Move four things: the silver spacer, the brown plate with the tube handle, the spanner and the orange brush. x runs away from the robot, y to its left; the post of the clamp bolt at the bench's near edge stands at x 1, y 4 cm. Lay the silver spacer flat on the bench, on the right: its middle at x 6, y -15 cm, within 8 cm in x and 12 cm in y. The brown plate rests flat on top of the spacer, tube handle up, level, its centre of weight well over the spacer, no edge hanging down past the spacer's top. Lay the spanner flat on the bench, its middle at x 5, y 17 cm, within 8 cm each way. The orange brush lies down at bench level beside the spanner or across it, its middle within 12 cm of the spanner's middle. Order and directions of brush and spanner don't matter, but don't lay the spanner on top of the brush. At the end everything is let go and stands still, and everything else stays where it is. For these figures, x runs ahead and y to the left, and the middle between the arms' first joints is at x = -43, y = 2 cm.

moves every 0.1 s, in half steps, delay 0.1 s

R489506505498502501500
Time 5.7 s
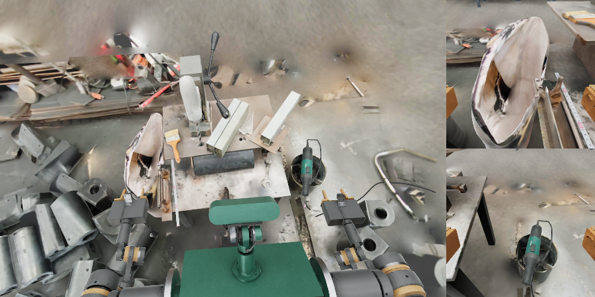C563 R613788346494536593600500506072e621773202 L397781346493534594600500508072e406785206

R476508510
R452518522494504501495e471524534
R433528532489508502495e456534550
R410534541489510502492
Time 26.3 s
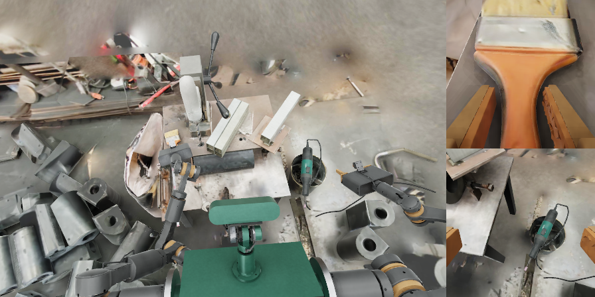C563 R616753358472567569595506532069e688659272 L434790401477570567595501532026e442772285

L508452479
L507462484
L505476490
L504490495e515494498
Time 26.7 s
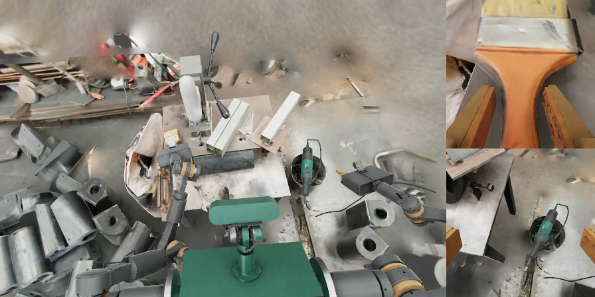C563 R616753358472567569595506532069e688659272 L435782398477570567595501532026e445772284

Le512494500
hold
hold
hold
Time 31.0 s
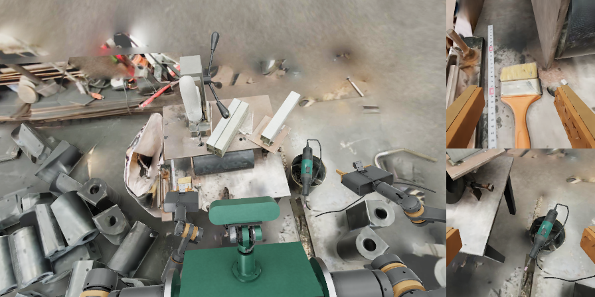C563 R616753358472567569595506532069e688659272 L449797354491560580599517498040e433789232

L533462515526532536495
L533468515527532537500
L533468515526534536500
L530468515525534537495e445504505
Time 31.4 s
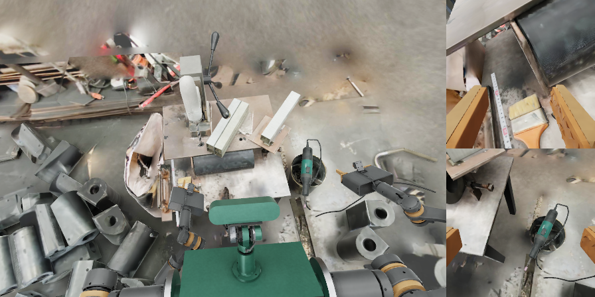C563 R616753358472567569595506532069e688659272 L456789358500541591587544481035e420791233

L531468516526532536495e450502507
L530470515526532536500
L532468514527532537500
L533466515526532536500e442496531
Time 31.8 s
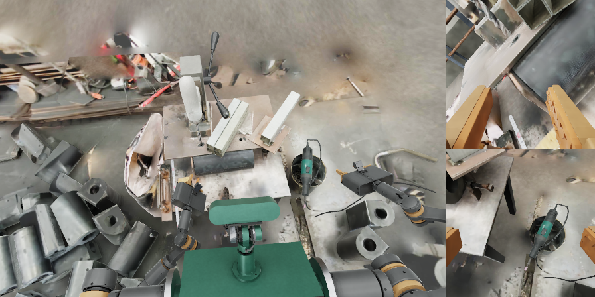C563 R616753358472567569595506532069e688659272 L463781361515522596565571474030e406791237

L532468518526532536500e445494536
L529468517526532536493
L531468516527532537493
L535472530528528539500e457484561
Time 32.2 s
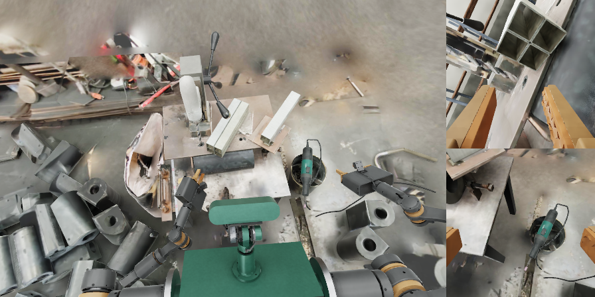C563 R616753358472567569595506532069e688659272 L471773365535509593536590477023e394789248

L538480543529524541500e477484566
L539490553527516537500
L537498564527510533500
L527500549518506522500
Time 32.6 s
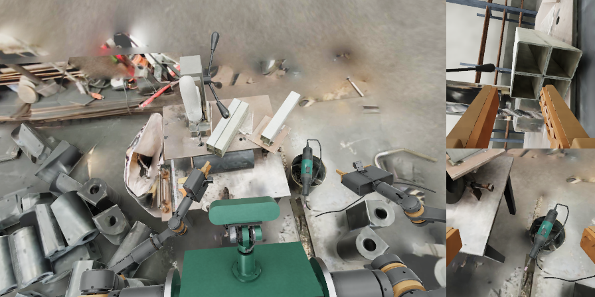C563 R616753358472567569595506532069e688659272 L480772374546503589509599492023e390786259

L516502535511500514500
L508498516506500506500e525506499
L500498504e515506491
hold
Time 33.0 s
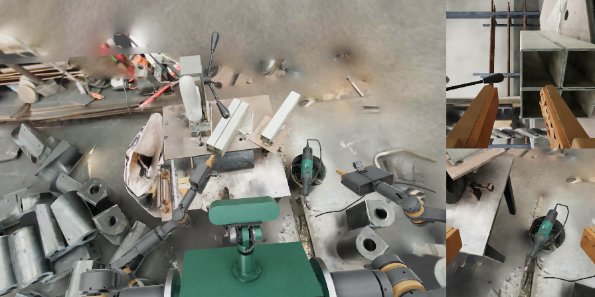C563 R616753358472567569595506532069e688659272 L483771380547500588500600500023e394786264

hold
hold
L504500507
L507500515
L512502530501498502500
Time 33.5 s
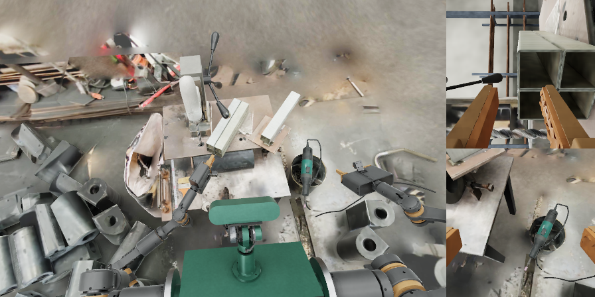C563 R616753358472567569595506532069e688659272 L483772381547501588500600499023e396786265

L517498543
L520496544
L520498541e540496523
L520498541e541496522
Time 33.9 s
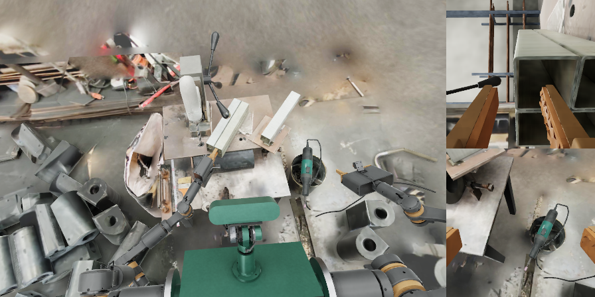C563 R616753358472567569595506532069e688659272 L487772390547501589499600500023e402785271

L520498541
L521498539
L519498540
L516500535
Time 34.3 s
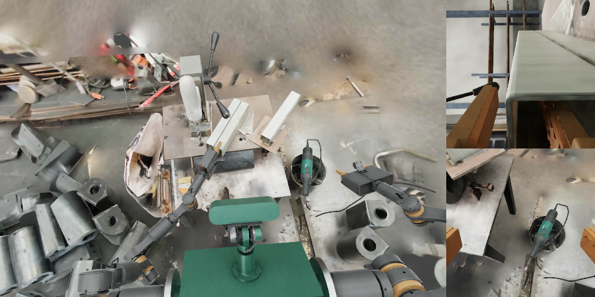C563 R616753358472567569595506532069e688659272 L492772399546501589499600500023e410784275

L513498525
L509498518
L507498515
L504500507502500499477
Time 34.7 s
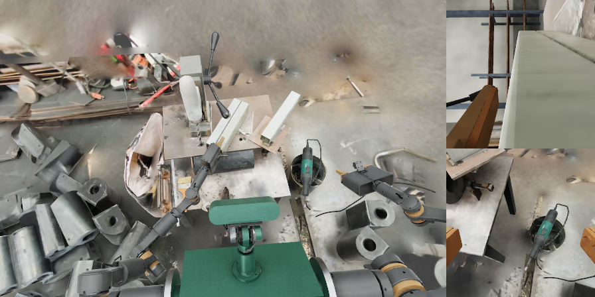C563 R616753358472567569595506532069e688659272 L494772403546500589499600500023e415783278

L501500502502500499477
L498502501500500500486e493498504
Le490498506
hold
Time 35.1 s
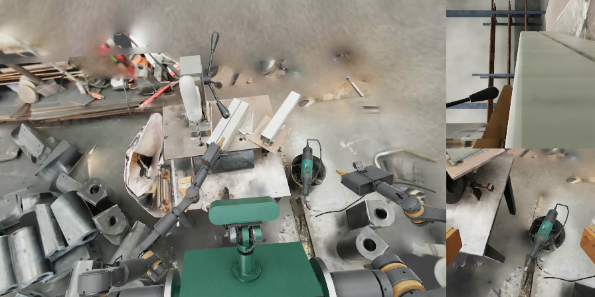C563 R616753358472567569595506532069e688659272 L494772404547499588500600500002e416782278

hold
hold
L500494500
L500486500
L502474499
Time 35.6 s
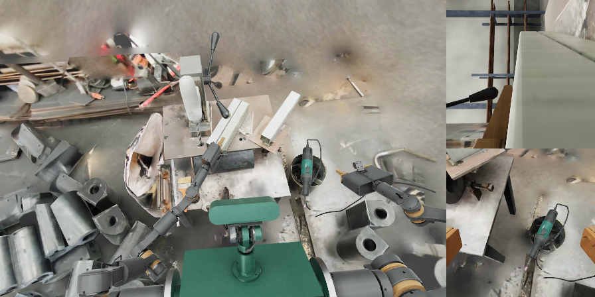C563 R616753358472567569595506532069e688659272 L494772404547500588500600500001e415782279

L501464497
L505452490511500495499
L508442483518500491499e551518460
L507440484514500492499
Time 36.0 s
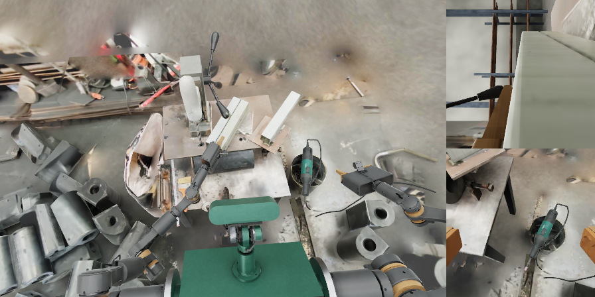C563 R616753358472567569595506532069e688659272 L494765402546494589503600505002e414782279

L504438488510500494499
L505440490506500499499
L505446492
L505460492
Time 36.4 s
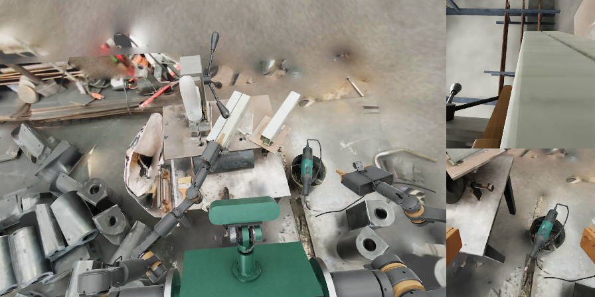C563 R616753358472567569595506532069e688659272 L495755400545491589506600507002e415782279

L502472496
L502482499
L502488499
L502490499
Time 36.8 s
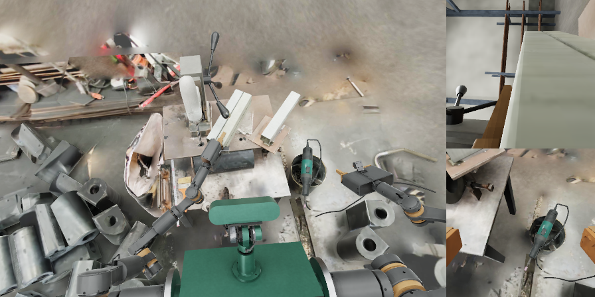C563 R616753358472567569595506532069e688659272 L496752399546491588506600508002e412781281

L500490500
L502490499
L502492499
L499490498
L499490498
L502492499
L502492499
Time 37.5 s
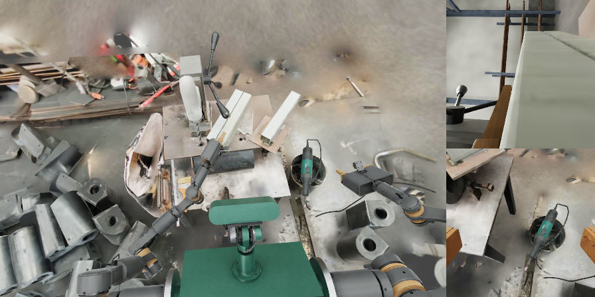C563 R616753358472567569595506532069e688659272 L496752399546491588505600508002e412781281

L502490499
L500490500
L500492500
L502492499
L502492499
L502490499
L500490500
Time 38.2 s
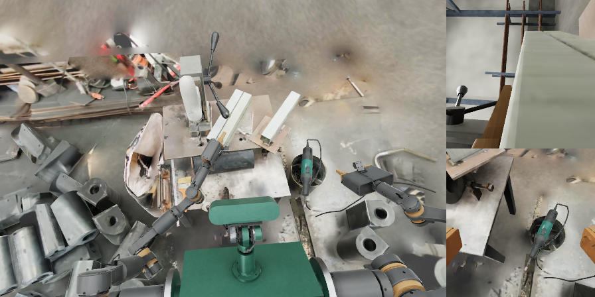C563 R616753358472567569595506532069e688659272 L496752399546491588506600508002e412781281

L500492500
L502490499
L502490499
L502492499
L505490492
L511490487
L523488477501504502499
L535486465499506503499
L549484449499508503499
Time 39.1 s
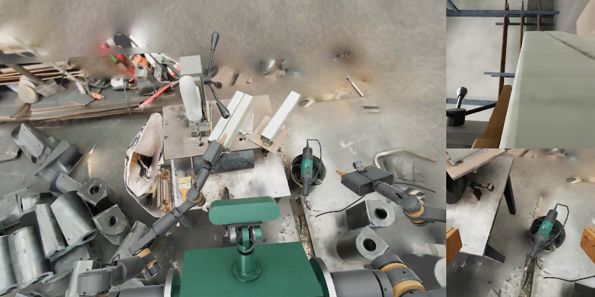C563 R616753358472567569595506532069e688659272 L500751395547492588505600506002e413781281

L557484440499510503499
L563486431501510502499e529512475
L569486425500512500499e544518461
L571490424499512498499
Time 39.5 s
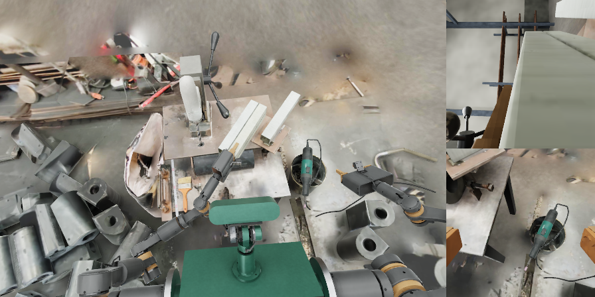C563 R616753358472567569595506532069e688659272 L513750381554495584504600504002e416783278

L573492423503510501499
L570492422503510501499
L570492422502512499499e560516438
L571492424502512499499e569514425
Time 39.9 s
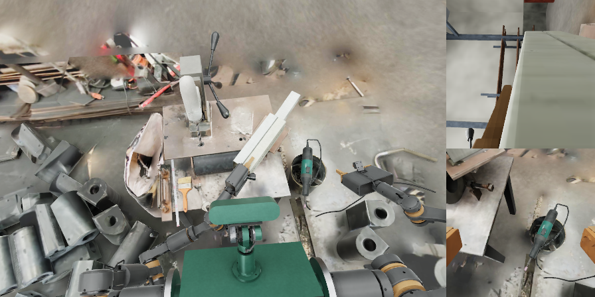C563 R616753358472567569595506532069e688659272 L529750364561495579503600504002e425785269

L569494425499510498499
L567506426503510501499
L567516426502510499499e557504416
L552546443500508500499e562500390
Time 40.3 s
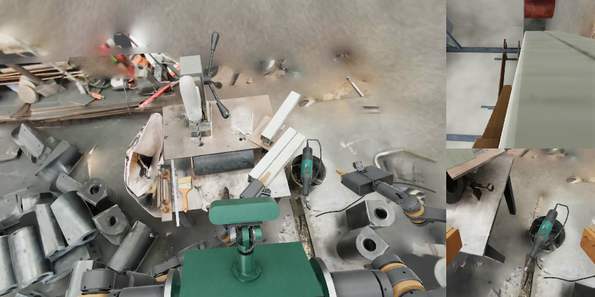C563 R616753358472567569595506532069e688659272 L544753348567495574504600504002e438786253

L536572459499506498499
L518590480
L505598492
L496604500e648392396
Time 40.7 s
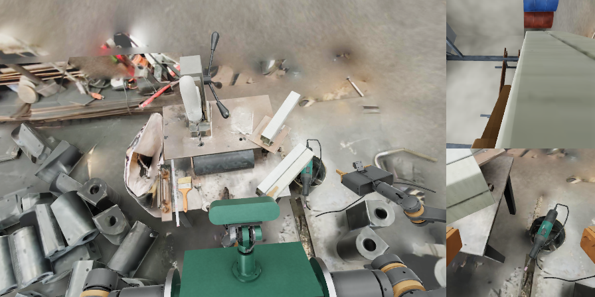C563 R616753358472567569595506532069e688659272 L549771341570494571503600506002e454780230

Re498498501 L491556508495494496498e557454475
L496550505
Re498500501 L504530500e510494508
L500548504
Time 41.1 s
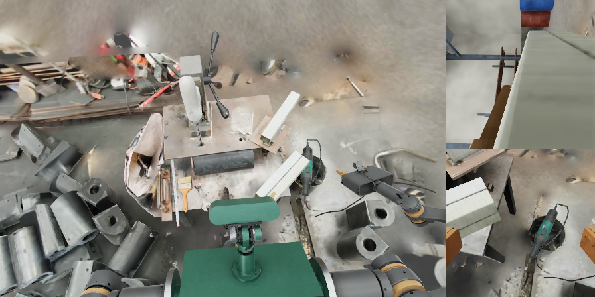C563 R616753358472567569595507532069e688659272 L548786341568496573504600501003e469769222

L500578504
L501576518
L497568530
L499544536
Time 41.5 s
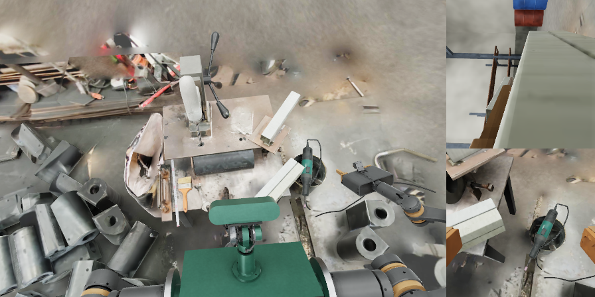C563 R616753358472567569595507532069e688659272 L548805344568498573503600501003e470769229

L500530538506502499498
L501522525506502499498
L500520516
L501520509498500504498
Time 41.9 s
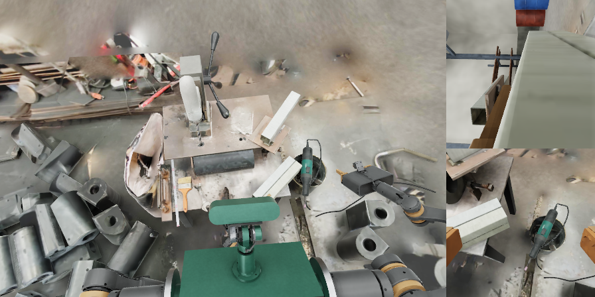C563 R616753358472567569595507532069e688659272 L548811349569494572504600504003e469771239

L500520504492500507498
L501514502493500504498e491508494
L501508502495500503499e490508492
L499504498497500502517
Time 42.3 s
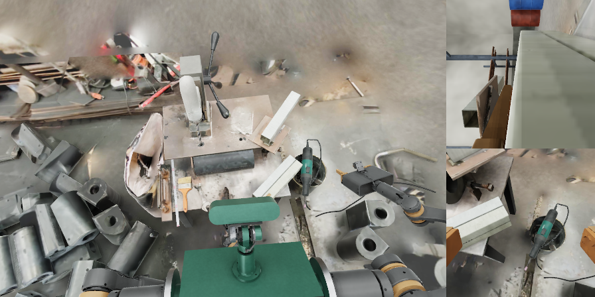C563 R616753358472567569595507532069e688659272 L548813350569499572501600501002e468771240

L500500500500500500517
L500500500500500500511
hold
hold
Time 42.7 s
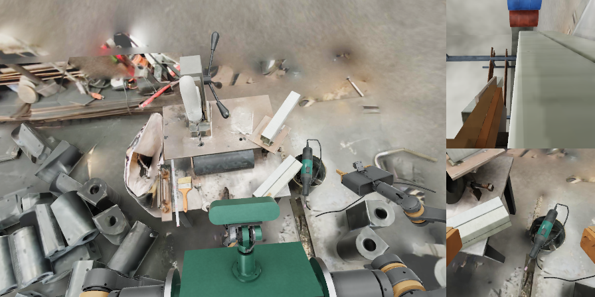C563 R616753358472567569595507532069e688659272 L548813350569500572499600501018e468772240

hold
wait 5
L491500489
L480500479
R490502511500506500500 L467502464
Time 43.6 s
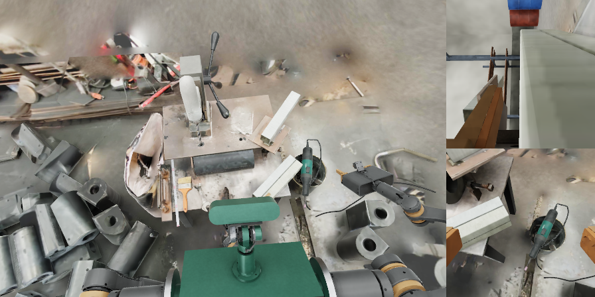C563 R616753358472567569595507532069e687658276 L546813348569499572500600501018e466773236

R481504519500510500500 L458502453
R454510535499516498500 L454504448
R434512554498524497500 L454504448
R413518565498528497500 L467462461
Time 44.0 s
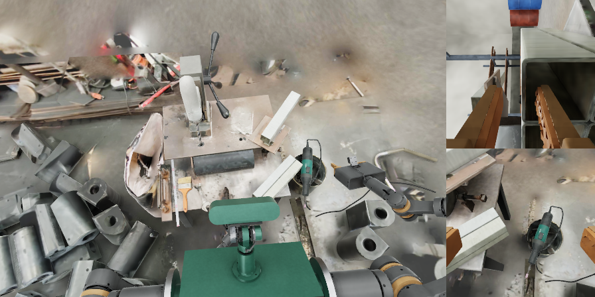C563 R609754366484567573598506516069e673654295 L536813338569500572500600501018e460776224

R405518574500532496500 L480418475
R399518576501530495500 L484392482
R397514577501532495500 L484382486
R399514576501532497500 L453400484
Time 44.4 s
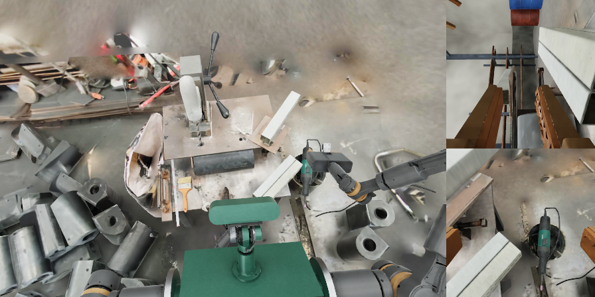C563 R590757383507567574599503488069e637651324 L532792335569501573500600499018e445781216

R398512578502532496500 L417420483
R403512580502534496500 L394458483
R400512577502534496500 L386484483e355514508
R402514578501534497500 L380492487e378496488
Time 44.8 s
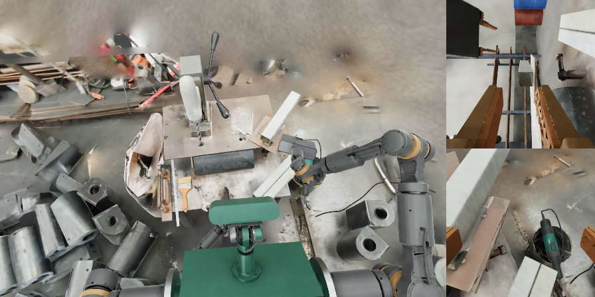C563 R570760401530565570592501461069e603659333 L510779332569499572500600501018e413789220

R401516576502532499500 L378490485
R426526575502524499500 L389494488
R444542567500514500500 L402496489
R470536546500506500500 L434498491
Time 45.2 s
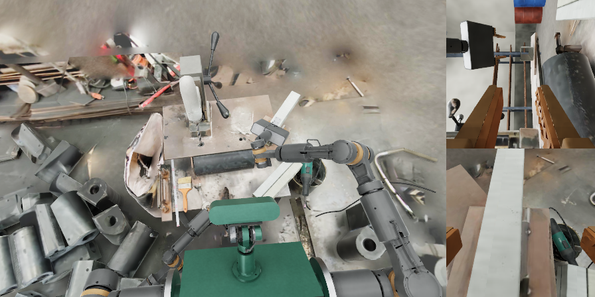C563 R554765418543564564583500444069e581676336 L486777329570499572500600501018e392787216

R486526527 L459500494
R495512510 L482500497
L496500500
hold
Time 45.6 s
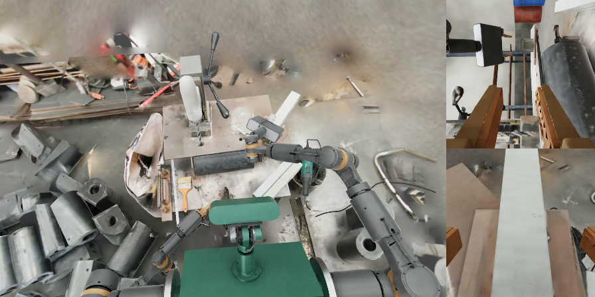C563 R552768421543564564583500444069e577684337 L481777329570500572499600501018e387784214

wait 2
R507512508
R512522516
R520538525501502502500
R527554533
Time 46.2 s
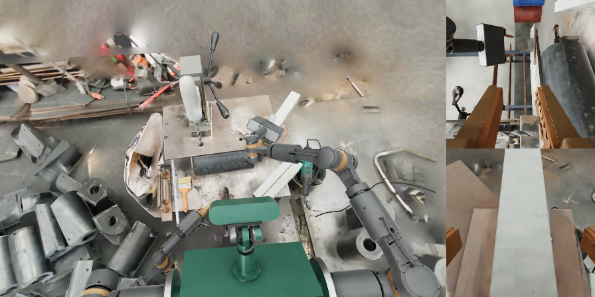C563 R554773424542565564583501444069e577688338 L481777329569500572499600501018e386784214

R522552524
R513544513
R507536508
R504530507
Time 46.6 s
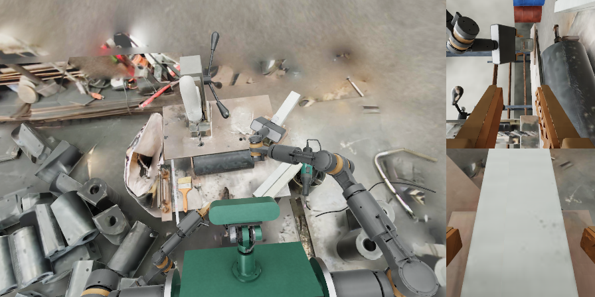C563 R558783428543565563582501443069e578696338 L481777329569500572499600501018e386784214

R502516503500500500460
R500504500500500500460
R500500500500500500460
R501498502500500500460
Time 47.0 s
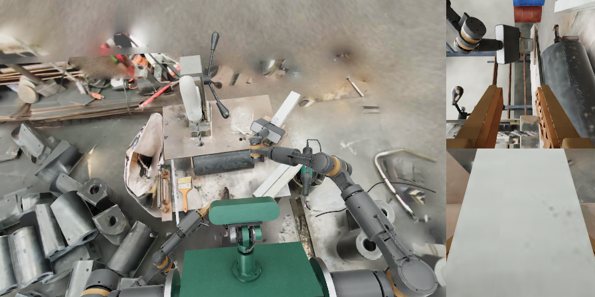C563 R558785429542565563583501444050e577699338 L481777329569500572499600501018e386784214

R500498500500500500460
R500500500500500500460
R500494500
R500486500
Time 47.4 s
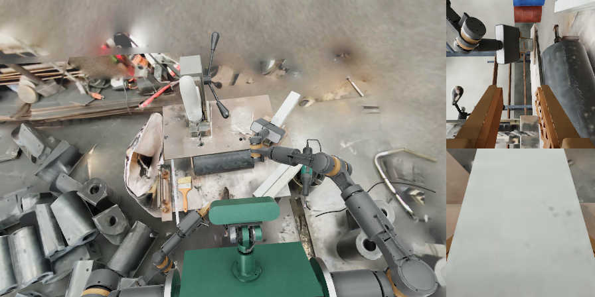C563 R558785428542565563583501444050e578698338 L481777329569500572499600501018e386784214

R501470497
R501458495
R503452493
R502452492
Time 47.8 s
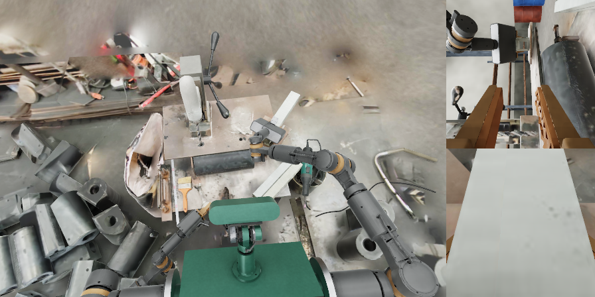C563 R557780426542566562583500444050e579694339 L481777329569500572499600501018e386784214

R504464495
R503474498
R500486500
R502492503
